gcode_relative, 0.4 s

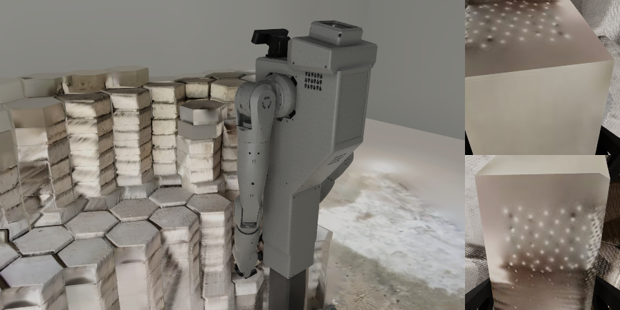R 303 -116 643, 56 44 -70, 61 35 71, 76. L 301 -10 609, 64 -61 -48, -64 -7 -76, 89. Camera -1037 1148 1836, 73 -59 -34, -63 -78 0

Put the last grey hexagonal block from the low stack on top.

T1 G91 G1 X0.2 Y0.2 Z0.1 A0.0 B0.0 C0.0 S44.2
T2 G91 G1 X5.9 Y-4.5 Z-5.2 A-0.3 B0.6 C0.3 S90.0
